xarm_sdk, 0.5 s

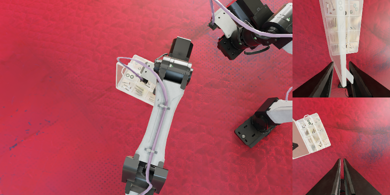R 271 -288 245, 37 -1 -93, 8 -100 4, 7. L 285 -90 162, 13 -12 -98, 39 -91 16, 35. Camera 125 126 923, 23 -18 -96, -62 -79 0
right.set_servo_cartesian([270.8, -287.5, 245.2, 177.3, -21.9, 5.3])
right.set_gripper_position(62)
left.set_servo_cartesian([285.2, -90.3, 162.4, 170.9, -4.0, 23.7])
left.set_gripper_position(331)

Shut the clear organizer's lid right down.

right.set_servo_cartesian([270.9, -287.6, 245.3, 177.3, -21.9, 5.3])
right.set_gripper_position(54)
left.set_servo_cartesian([297.9, -107.4, 162.0, 168.3, -7.4, 26.7])
left.set_gripper_position(339)
